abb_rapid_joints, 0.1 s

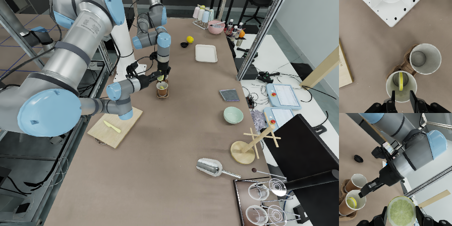R joints 13 -125 119 26 65 326, 316 -394 330, 60 74 -29, 62 -21 76, 62. L joints -18 -175 -58 -81 -106 -212, 316 -263 179, -7 0 -100, 71 70 -5, 35. Camera 413 -1070 914, -3 57 -82, 100 6 1
T_ROB_R: MoveAbsJ [12.9,-125.1,118.6,26.4,64.9,325.7], vmax, fine, tool0;
T_ROB_R: g_MoveTo 61.7;
T_ROB_L: MoveAbsJ [-18.1,-175.3,-57.8,-80.6,-106.5,-212.0], vmax, fine, tool0;
T_ROB_L: g_MoveTo 34.9;

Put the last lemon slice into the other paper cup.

T_ROB_R: MoveAbsJ [19.8,-123.0,117.5,32.7,65.3,329.4], vmax, fine, tool0;
T_ROB_R: g_MoveTo 34.9;
T_ROB_L: g_MoveTo 35.3;
